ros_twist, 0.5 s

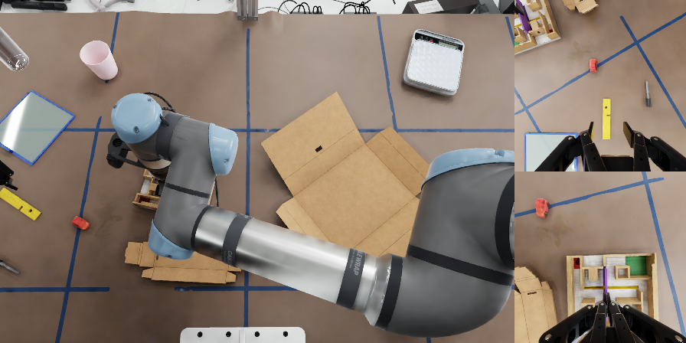R 448 163 33, 0 1 -100, 97 -23 0, 4. L 389 528 88, 0 0 -100, -85 52 0, 60. Camera 189 -20 792, 35 -1 -94, -1 -100 1

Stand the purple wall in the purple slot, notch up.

right_twist: {linear: {x: -0.001, y: 0.000, z: -0.009}, angular: {x: 0.00, y: 0.00, z: 0.00}}
right_gripper: {position: 0.000}
left_twist: {linear: {x: 0.000, y: 0.000, z: 0.000}, angular: {x: 0.00, y: 0.00, z: 0.00}}
left_gripper: {position: 0.060}
